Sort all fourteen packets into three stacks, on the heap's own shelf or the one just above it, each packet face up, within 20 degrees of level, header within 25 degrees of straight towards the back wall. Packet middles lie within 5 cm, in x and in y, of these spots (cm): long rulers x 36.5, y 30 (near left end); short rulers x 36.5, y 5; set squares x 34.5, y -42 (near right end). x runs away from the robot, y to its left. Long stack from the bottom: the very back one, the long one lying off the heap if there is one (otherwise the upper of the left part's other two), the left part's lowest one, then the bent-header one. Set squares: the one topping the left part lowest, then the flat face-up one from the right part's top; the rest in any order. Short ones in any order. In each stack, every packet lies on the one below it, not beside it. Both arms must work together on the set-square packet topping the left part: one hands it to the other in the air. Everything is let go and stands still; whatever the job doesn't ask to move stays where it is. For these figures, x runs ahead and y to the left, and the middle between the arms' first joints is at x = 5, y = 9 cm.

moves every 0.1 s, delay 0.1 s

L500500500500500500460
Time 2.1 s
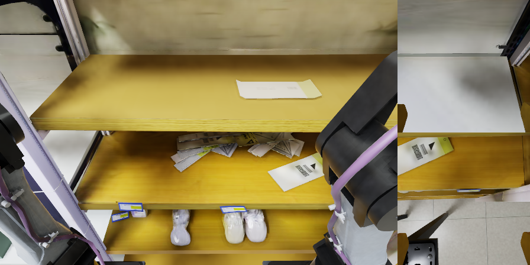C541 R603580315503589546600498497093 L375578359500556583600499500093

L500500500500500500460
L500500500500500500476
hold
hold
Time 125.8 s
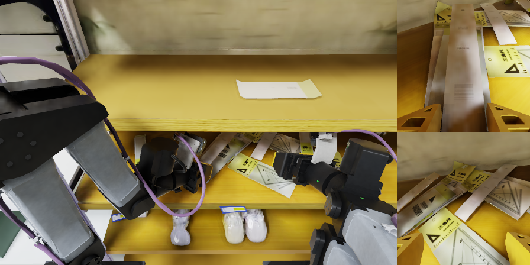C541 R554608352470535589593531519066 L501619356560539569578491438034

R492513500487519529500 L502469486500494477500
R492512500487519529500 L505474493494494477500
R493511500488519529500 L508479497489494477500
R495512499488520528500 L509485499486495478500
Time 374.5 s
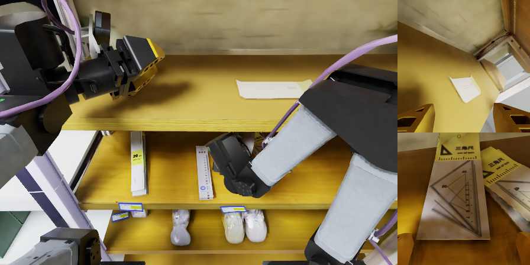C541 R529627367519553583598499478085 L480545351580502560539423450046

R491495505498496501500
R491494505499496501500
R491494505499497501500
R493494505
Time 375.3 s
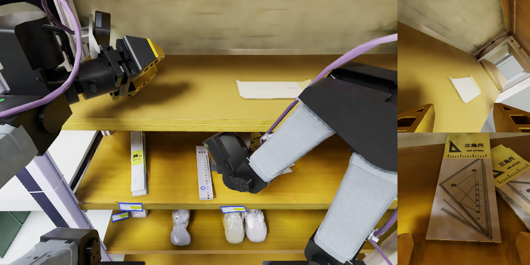C541 R526627368516555582598498482085 L480545351580502560539423450046

R500496501
R499496501
R499496501
R500498501
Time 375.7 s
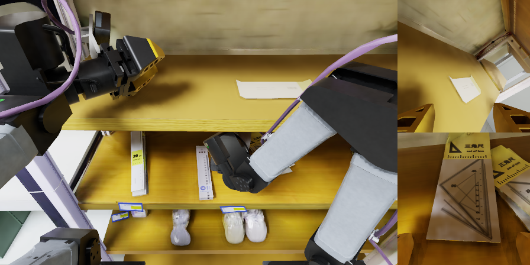C541 R526627368516555582598499482085 L480545351580502560539423450046

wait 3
R501500504
R502502508
R502504512
R500506513
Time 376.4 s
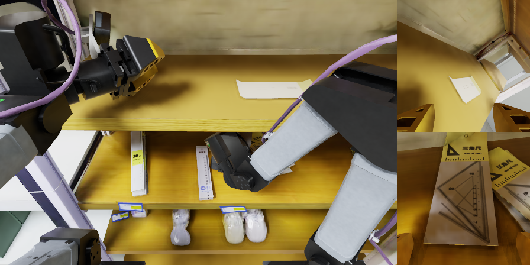C541 R527626369517555582598499481085 L480545351580502560539423450046

R497507510
R497510508
R497511507
R498512508
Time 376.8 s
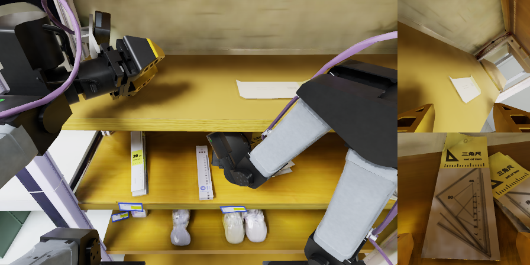C541 R528627372517554582598499481085 L480545351580502560539423450046

R497512506
R496511504
R496511503
R497512502
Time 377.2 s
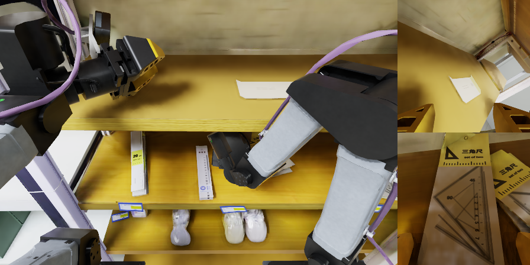C541 R528629373517555582598499481085 L480545351580502560539423450046

R497510501
R498509501
R498508500
R499508500
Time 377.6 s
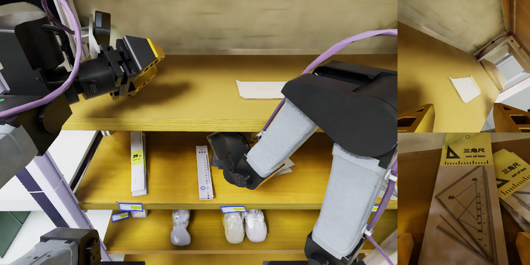C541 R528629374516554583598500481085 L480545351580502560539423450046

R499509500
R499509499
R499508499
R500504499
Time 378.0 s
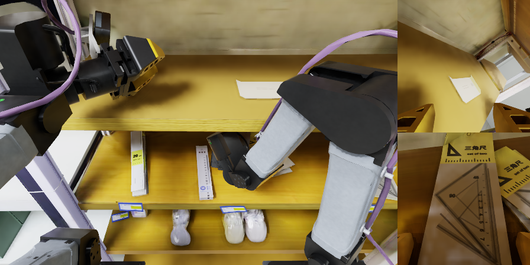C541 R527630374516554582598499481085 L480545351580502560539423450046

R500502499
R501502499
R501502498
R501502498
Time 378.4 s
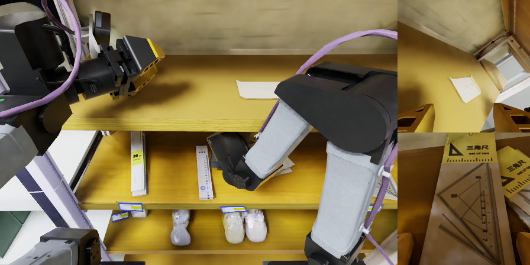C541 R527631374515554583598500482085 L480545351580502560539423450046

R502502498
R502502498
R502502498
R502502498
R501502498
R501502498
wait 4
R501501499500501500481
R501501499500501500481
R501501499500501500490
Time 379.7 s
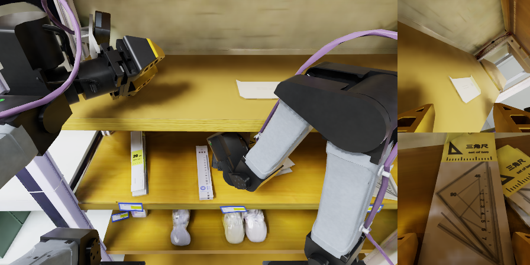C541 R527631374515554583598500482076 L480545351580502560539423450046

R501501499500501500493
R501501500500501500493
R501501500500501499493
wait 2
R502499500
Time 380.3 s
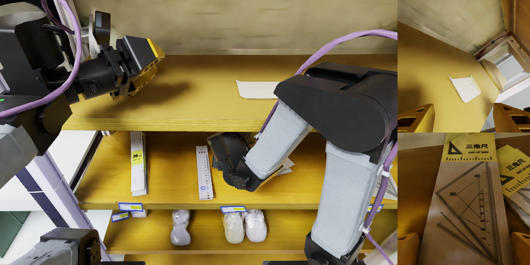C541 R527631374515554583598500482074 L480545351580502560539423450046

R502498499
R500497494
R499496489
R500496488
R500491490501500499490
R501486493503500499490
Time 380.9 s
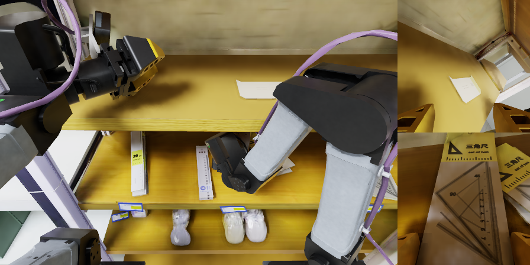C541 R527631372517553583598500480074 L480545351580502560539423450046

R501481496505500499490
R500477498507500499490
R498477501507500500490
R497479503506500500490
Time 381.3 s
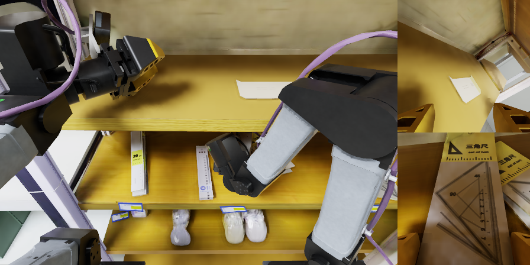C541 R528630370518553583598498480074 L480545351580502560539423450046

R497481504505499501490
R497482504505499501490
R496482504505499501490
R496483504505499501490
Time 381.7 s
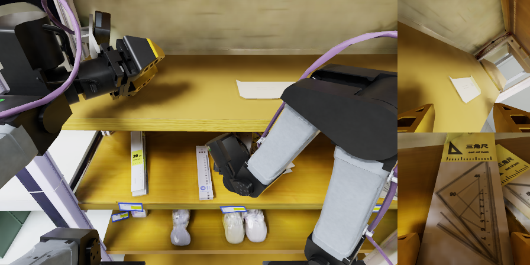C541 R528629370518552584598498480074 L480545351580502560539423450046

R497485504504500501490
R498491502
R498495502
R498498501
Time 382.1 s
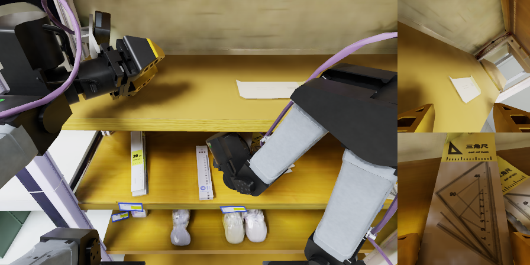C541 R527626371517549586598499480074 L480545351580502560539423450046

R499499501
R499498502
R499498502
R499498502
R498498502
R498498502
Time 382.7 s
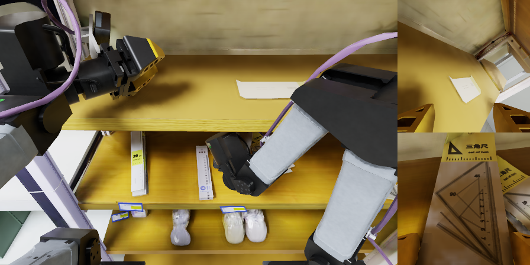C541 R528626371518549585598499481074 L480545351580502560539423450046

R499498502
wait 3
R500498500501500500490
R501497499502500500490
R503493496505500499490
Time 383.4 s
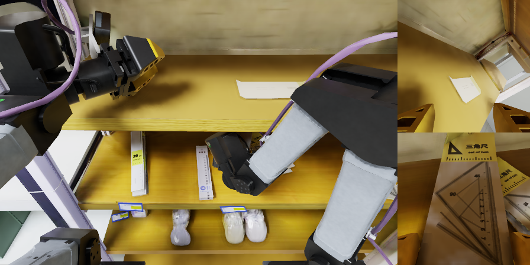C541 R527625371517549586598499481074 L480545351580502560539423450046

R505491493507500498490
R508489489509500497490
R511489487509501497490
R520484485512503497490
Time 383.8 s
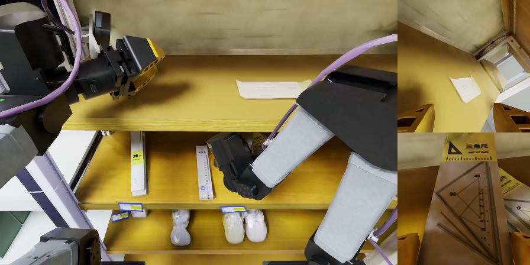C541 R528622369518544588598498481074 L480545351580502560539423450046

R527480483515504497490
R537481485515505497490
R541483489514505498490
R535484495512505500490
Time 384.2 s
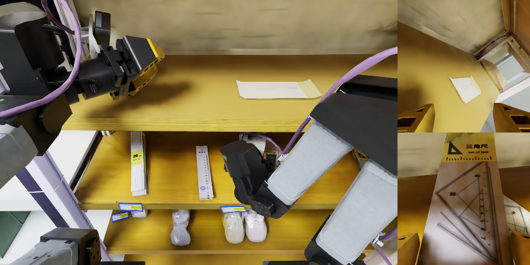C541 R536619364522533592597496478074 L480545351580502560539423450046

R537487501509504502490
R536490505507502503490
R538495506504500503490
R534498506502496503490
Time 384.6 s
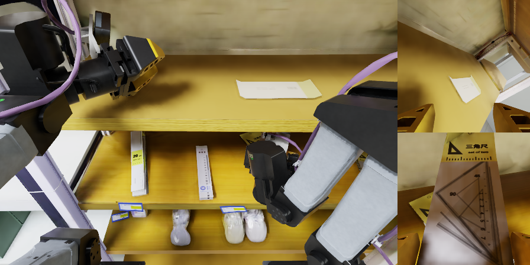C541 R552616365533526591594497467074 L480545351580502560539423450046

R531500507501493502490
R530501507500492502490
R528501505500490501490
R526502502499489501490
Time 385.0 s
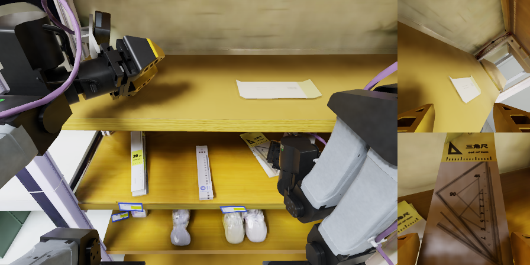C541 R568615367538527589592499461074 L480545351580502560539423450046

R522503500499488501490
R520502497499487501490
R520500494500486500490
R518499492500486500490
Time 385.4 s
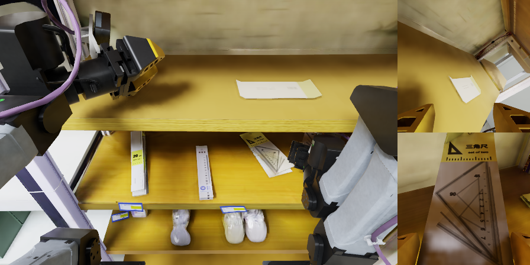C541 R583616366539529587591499459074 L480545351580502560539423450046

R516499488499485499490
R514500486498483499490
R509502487497483500490
R508505488495482501490
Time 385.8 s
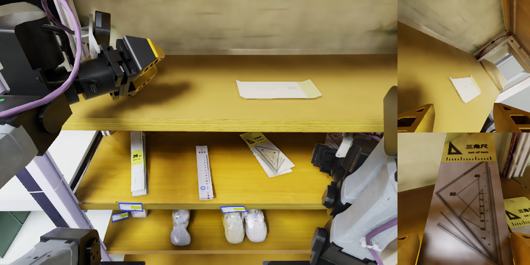C541 R596614361539528587592498460074 L480545351580502560539423450046

R510504491494480501490
R508502494495482501490
R509502496495482503490
R509505496493482505490
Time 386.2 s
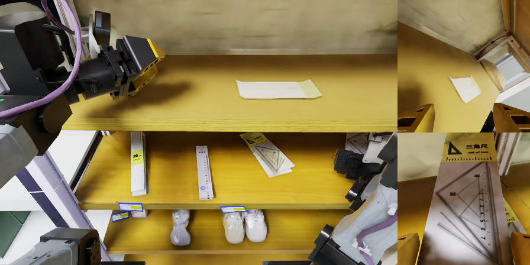C541 R607614356535532588594495465074 L480545351580502560539423450046

R515505493493483506490
R515506491494484507490
R507514490494484510490
R503523488493485512490
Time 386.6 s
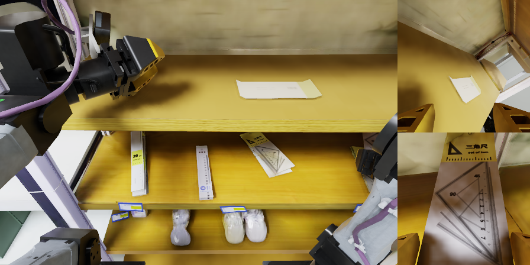C541 R618611353530538588595492471074 L480545351580502560539423450046

R497527488494486512490
R494526489496487511490
R490524492498488510504
R488521494500489509500
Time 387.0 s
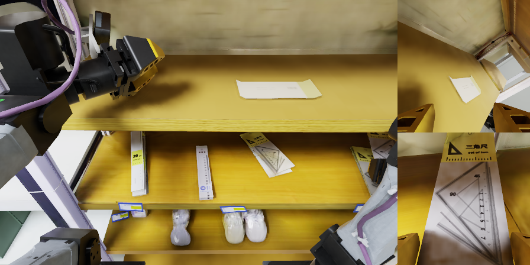C541 R624616348523547585597495477074 L480545351580502560539423450046

R487515498502491508490
R487509501503492507490
R487511503502493507490
R488514503500493507490
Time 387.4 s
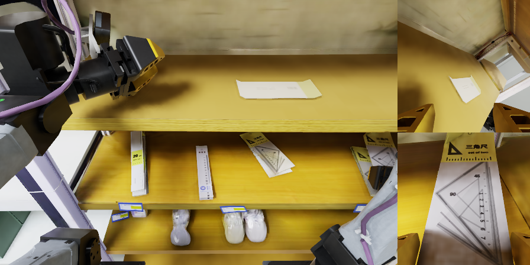C541 R624620347519550585598497480074 L480545351580502560539423450046

R488514503500494507490
R488515503500494507490
R489516502499495506490
R490518502499496507490
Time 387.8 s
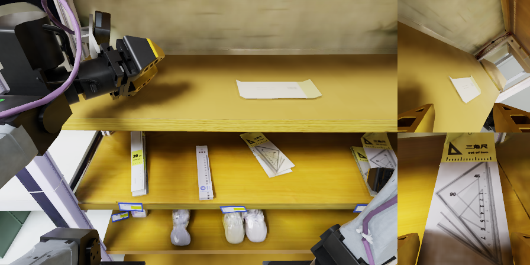C541 R623622346517552584598497481074 L480545351580502560539423450046

R491515502499496506490
R491514503500496506490
R491513503501496505490
R490514503502496505490
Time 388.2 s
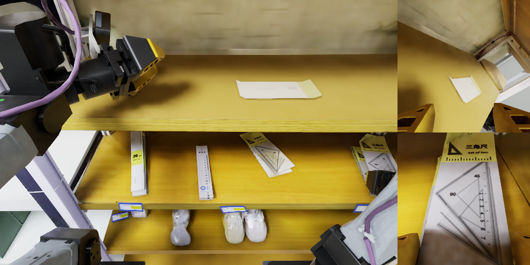C541 R623624346517554582598498481074 L480545351580502560539423450046

R490514504502496505490
R491511504502496504490
R491509504503496504490
R491507504503496503504
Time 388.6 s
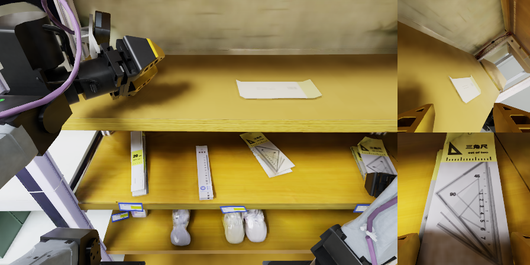C541 R623627346516555582598500481074 L480545351580502560539423450046

R491507504503496503490
R490506504503496503493
R490507504503496504493
R490505504503496504493
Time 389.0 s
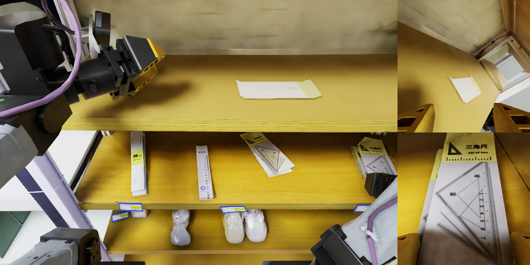C541 R623627346516555582598500481074 L480545351580502560539423450046

R490503503503496503490
R491502502502497502490
R493501501
R495501500
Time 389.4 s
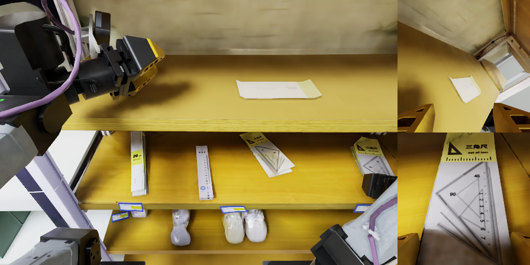C541 R622628347513554583599502484074 L480545351580502560539423450046

R498501500
hold
hold
hold
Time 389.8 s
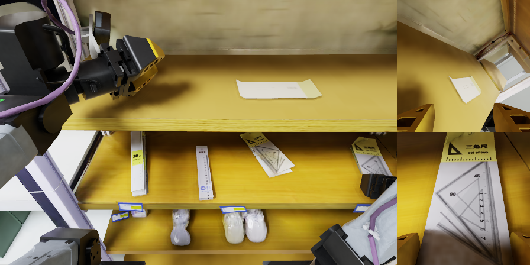C541 R621628347511553584599502485074 L480545351580502560539423450046

R500502499
R500503499
R500502499
R500502498
R500502498499501501514
R500502498499501501512
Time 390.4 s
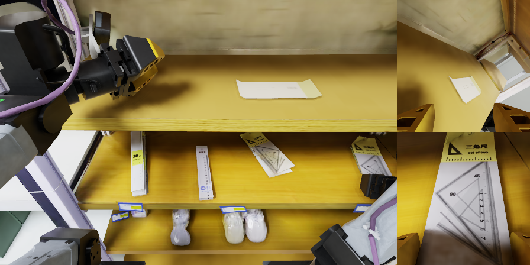C541 R621628347511553584599502486075 L480545351580502560539423450046

R500502498499501501508
R501502498
R501502498
R501502498
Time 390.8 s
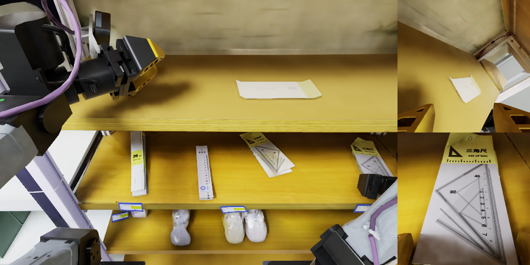C541 R621628347511553584599502486085 L480545351580502560539423450046

R501494499501501500500
R500486499502501500500
R500479499504500500500
R500473500505500500500
R501468499507501499500
R501467499507501499500
R501473500506501500500
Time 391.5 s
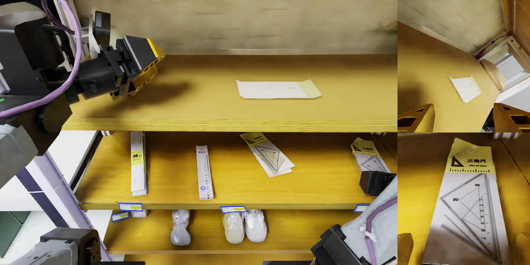C541 R620623347512550586599501486085 L480545351580502560539423450046

R500482500504501502500
R486484505505497502508
R473481509506494501508
R464477513507491500505
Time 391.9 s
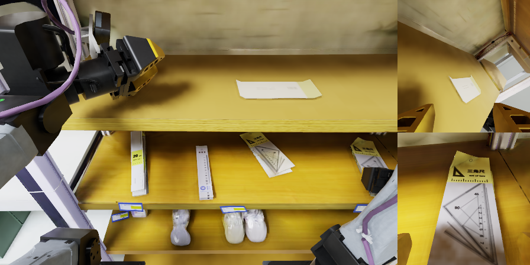C541 R619620347511547587599501487090 L480545351580502560539423450046

R458480515508489500500
R457485514508488501500
R457490512508489501500
R458490513508488500500
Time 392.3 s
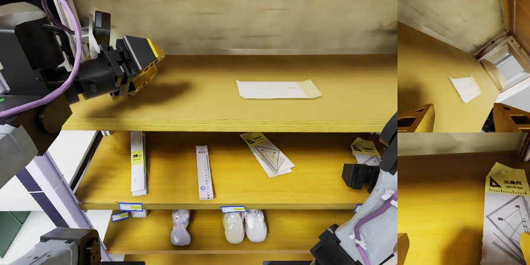C541 R605618350500543590600504498092 L480545351580502560539423450046

R460488515509487499500
R462487515509487498500
R462487513508487498500
R461487512507486498500
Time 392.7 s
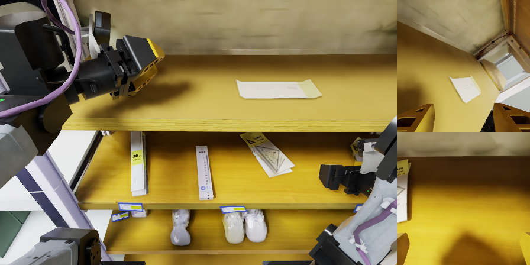C541 R590620354485540591599506513092 L480545351580502560539423450046

R462487511507487498500
R460490508506487498500
R459492506505486498500
R461491505505487497500
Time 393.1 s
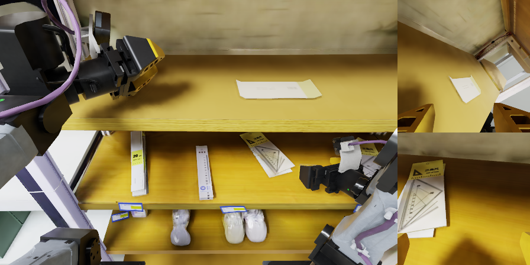C541 R576620356471538588595506529092 L480545351580502560539423450046

R470495510501491496500
R477499512498495496500
R487502514496499495500
R495503514496502495500
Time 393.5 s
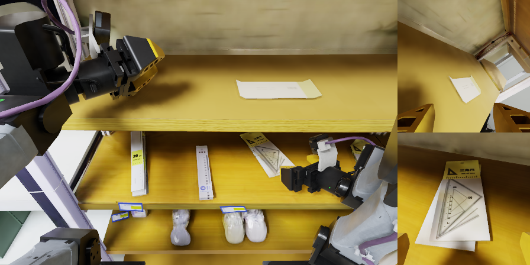C541 R563621357458539582590506544092 L480545351580502560539423450046

R500502514496504494500
R503502515496504495500
R505500515497504495500
R506499515497505496500
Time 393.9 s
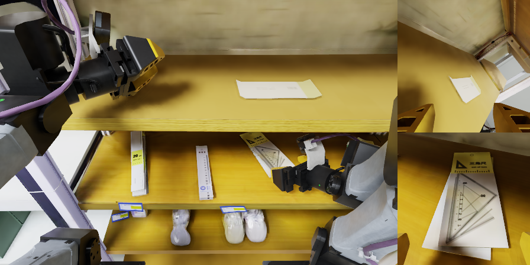C541 R559624358458545578589505546092 L480545351580502560539423450046

R505499514497505496500
R504499513497504496500
R504500513497504497500
R505499511498504498500
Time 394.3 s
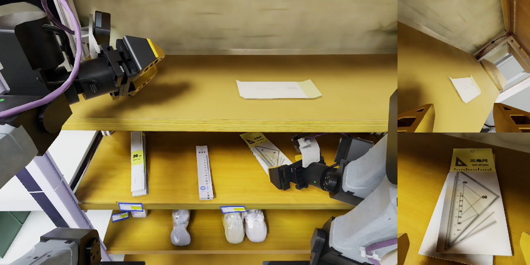C541 R558625360459549577589503546092 L480545351580502560539423450046

R506497510498505498500
R508495509500505498500
R508493509500504499500
R508492509501504499500
